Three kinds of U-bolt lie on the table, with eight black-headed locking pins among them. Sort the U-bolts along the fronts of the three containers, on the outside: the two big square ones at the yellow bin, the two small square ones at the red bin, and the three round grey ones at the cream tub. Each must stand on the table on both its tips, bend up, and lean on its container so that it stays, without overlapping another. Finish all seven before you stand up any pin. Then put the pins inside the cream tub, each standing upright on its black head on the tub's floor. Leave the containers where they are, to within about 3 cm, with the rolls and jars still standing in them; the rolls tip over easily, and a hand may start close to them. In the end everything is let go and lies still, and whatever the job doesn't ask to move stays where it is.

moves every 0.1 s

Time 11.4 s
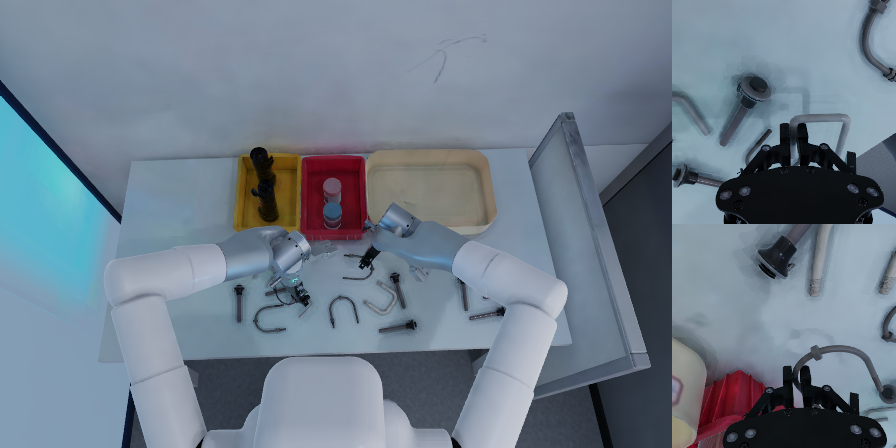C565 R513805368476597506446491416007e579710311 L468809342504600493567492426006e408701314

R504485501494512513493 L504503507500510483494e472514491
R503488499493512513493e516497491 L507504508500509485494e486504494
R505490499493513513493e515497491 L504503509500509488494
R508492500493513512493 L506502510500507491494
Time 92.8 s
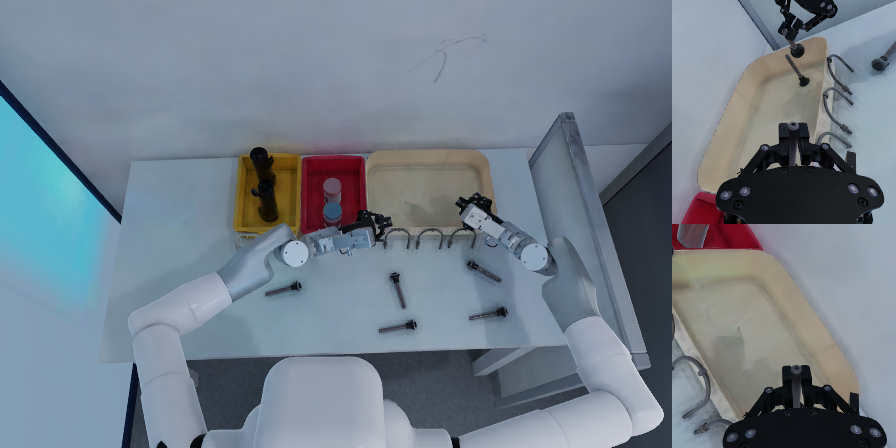C565 R572776396452540578553443562008e613724269 L527773382589520541527551418008e405745308

R507502516498512515492 L514497526492487490492
R506503515497512515492 L512503526490487491492
R507504516497512514492 L512504526490487491492
R505505515497512514492 L510506527490486491492e528519498
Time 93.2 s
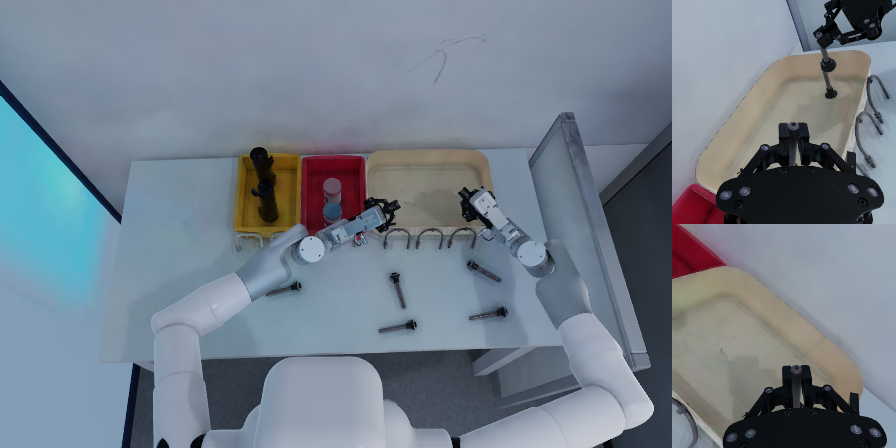C565 R575775403459533585575459552008e612727272 L532773393582515555548535420008e415750309

R505506514497512515492 L510509525490486491492e529519497
R505508513497512515492 L508512524489485491492
R506510512496512514492 L507514523489485492492
R504513510496512514492 L507515520489485492492
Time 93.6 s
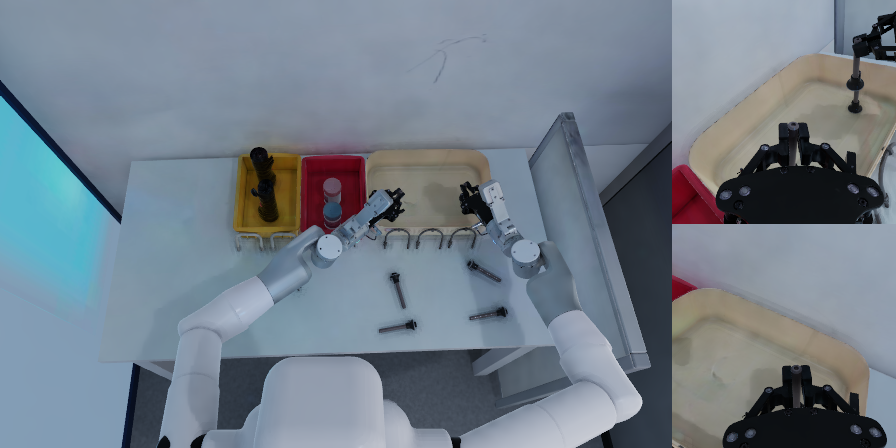C565 R577777408467528590590479539008e610730274 L535777403570515570568517428008e426756307

R504514510496512515492 L506518518489485493492
R502519507496511514492 L505522513489486494492
R503522506496511513492 L503524511489486494492
R501527502497507508492e492519503 L502528505493492497492
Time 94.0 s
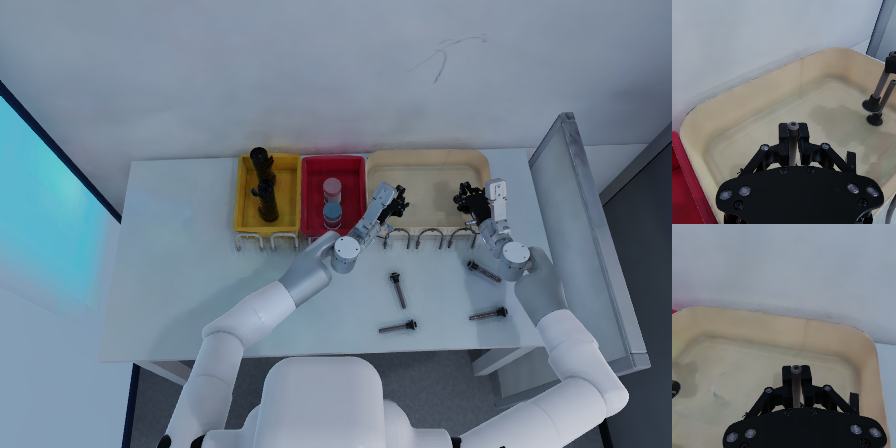C565 R578784412476527593597499525008e607735277 L537784409557520579581501441008e438759306

R500530500499502502492e491519503 L502530500497497499492
R501528499 L499528500
R502525499 L501524498
R501517499 L500517498
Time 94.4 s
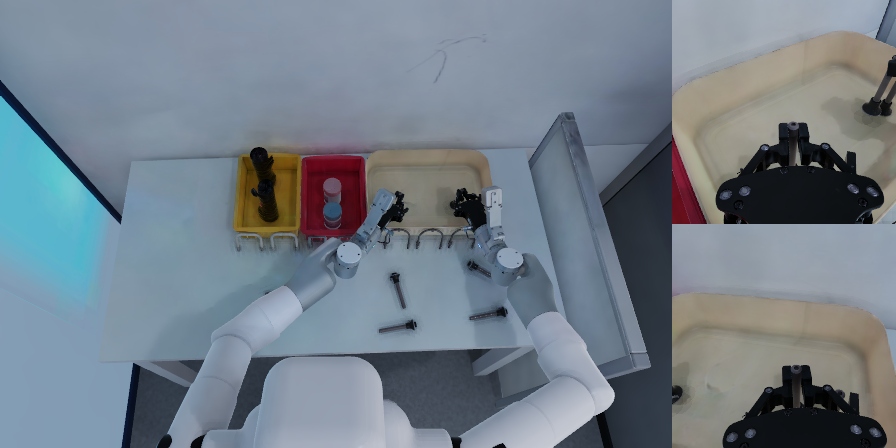C565 R578793412477527594597500524008e604740278 L537793409556520580582499443008e442761304

R501514498 L500514498
R500509499 L501509498e501497502
R500507499 L502506498e500496503
R500505499499500500514 L501502500501501501514
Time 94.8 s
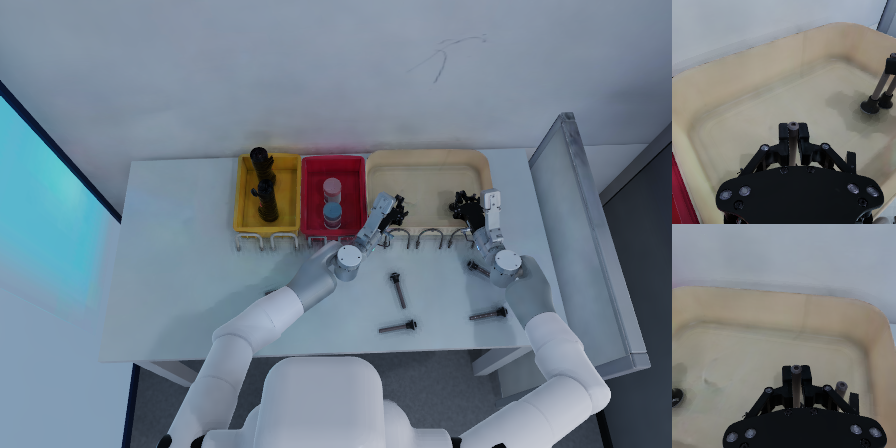C565 R578795412477527593597500524009e604741278 L537796409556521580582499443009e442760304

R500504499499500500512 L499502501501500501512
R500503499499500500510 L499502500500500501510
R500503499
R500502500
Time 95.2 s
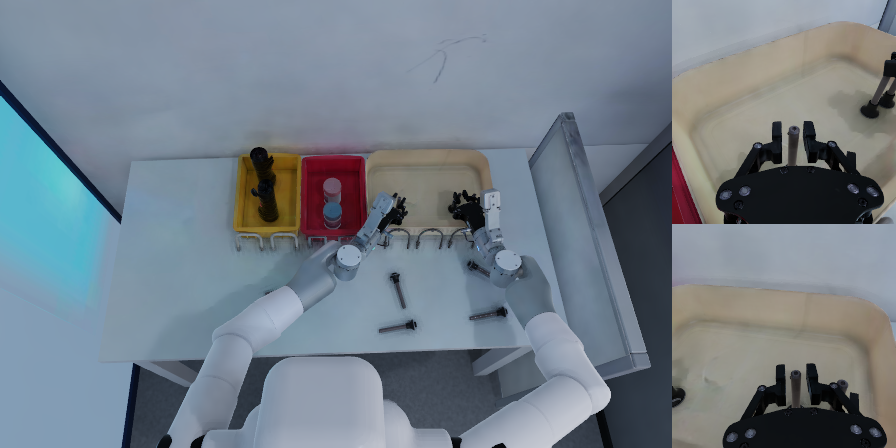C565 R578795412477528593597500524019e604741278 L537796409556521580582500443019e442760304

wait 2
R502499495 L497499496
R503497490 L494497492
R504491486 L493492487
R503485484 L492487485
